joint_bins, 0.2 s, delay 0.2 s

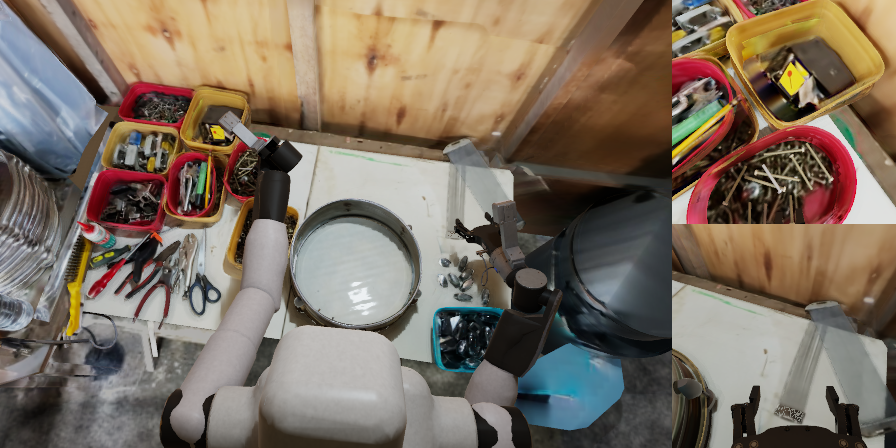R joints -6 14 25 -116 -12 52 50, 468 -320 159, 80 22 -56, 26 -96 -1, 70. L joints -52 -8 -5 -45 -51 31 74, 628 258 86, 32 35 -88, 81 -59 7, 13. Camera 57 19 1159, 36 1 -93, 5 -100 1

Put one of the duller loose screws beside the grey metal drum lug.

128 128 128 128 128 128 128 255 123 131 129 142 129 123 120 47
